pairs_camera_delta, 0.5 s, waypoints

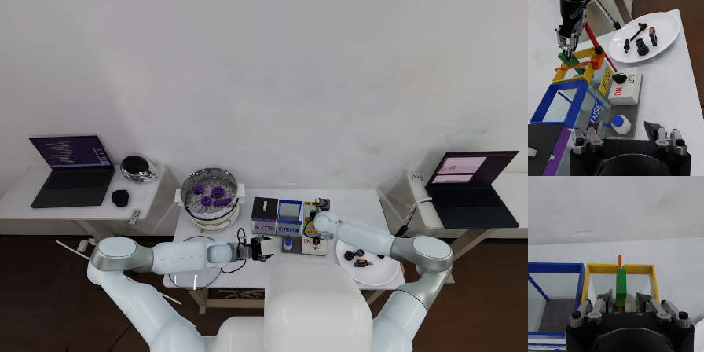R 265 175 1320, 8 -3 100, 100 6 -8, 40. L 31 317 1202, 66 10 74, 11 97 -23, 66. Camera 1339, -1 -64 -77

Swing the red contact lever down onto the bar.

R: position x=+54 y=+12 z=-94 rotation rx=-1.1 ry=-0.8 rz=+0.7 grip=-40 | L: position x=+0 y=+0 z=+0 grip=+1
